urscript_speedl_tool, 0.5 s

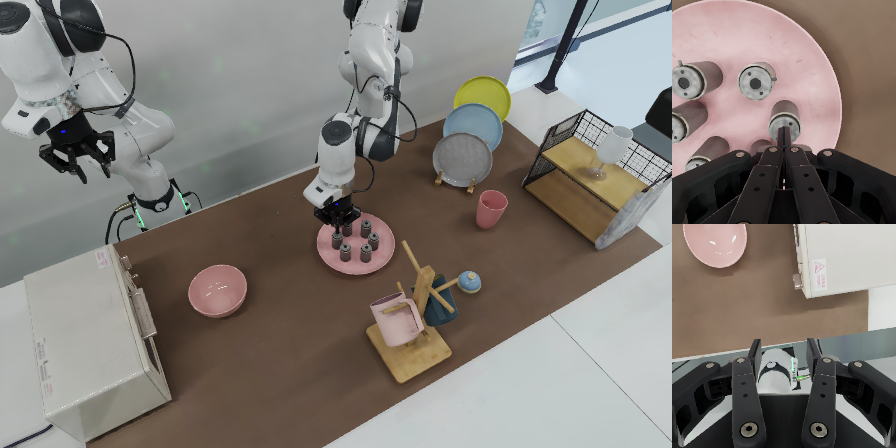R -508 689 691, 0 100 0, -94 0 -34, 44. L 3 1017 804, 1 100 -1, -100 1 4, 0. Camera 1100, 0 78 63, 100 0 0

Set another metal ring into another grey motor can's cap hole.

speedl(in_tool([0.000, 0.000, 0.000, 0.00, 0.00, 0.00]), a=5) # right
rq_move(127) # right
speedl(in_tool([-0.138, 0.036, -0.003, 0.00, 0.00, 0.00]), a=5) # left
rq_move(255) # left
